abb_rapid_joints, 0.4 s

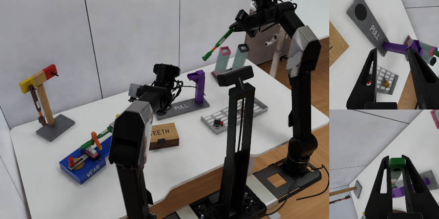R joints -4 109 -133 57 16 52, 440 -312 313, 80 21 -56, -36 -58 -73, 16. L joints -47 88 -75 22 20 -88, 305 95 222, 75 -32 -58, 41 -47 78, 38. Camera -504 504 922, 68 -36 -65, -48 -88 -1
T_ROB_R: MoveAbsJ [-3.7,109.1,-132.8,57.0,15.7,51.7], vmax, fine, tool0;
T_ROB_R: g_MoveTo 16.0;
T_ROB_L: MoveAbsJ [-46.7,87.9,-75.4,22.4,20.0,-87.7], vmax, fine, tool0;
T_ROB_L: g_MoveTo 38.2;

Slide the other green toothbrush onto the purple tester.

T_ROB_R: MoveAbsJ [1.9,108.9,-129.4,58.2,16.3,64.0], vmax, fine, tool0;
T_ROB_R: g_MoveTo 0.0;
T_ROB_L: MoveAbsJ [-52.7,92.6,-76.4,11.6,22.0,-96.8], vmax, fine, tool0;
T_ROB_L: g_MoveTo 39.3;
